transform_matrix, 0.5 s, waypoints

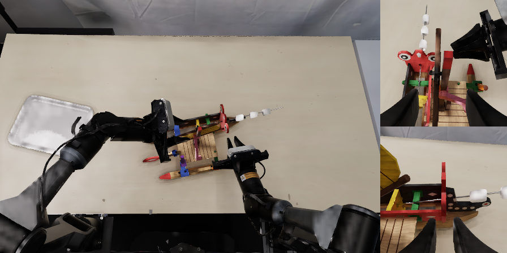R 253 -144 126, 90 19 -40, 21 -98 1, 16. L 252 8 229, 18 -79 -58, -98 -19 -4, 42. Camera 7 2 933, 34 -2 -94, 0 -100 2
right matrix: 0.394 0.206 0.896 0.253 0.089 -0.979 0.185 -0.144 0.915 0.007 -0.404 0.126; gripper: 0.016
left matrix: 0.084 -0.981 0.176 0.252 -0.579 -0.192 -0.792 0.008 0.811 -0.036 -0.584 0.229; gripper: 0.042

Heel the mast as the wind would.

left matrix: 0.082 -0.979 0.185 0.260 -0.524 -0.200 -0.828 -0.006 0.848 -0.029 -0.529 0.240
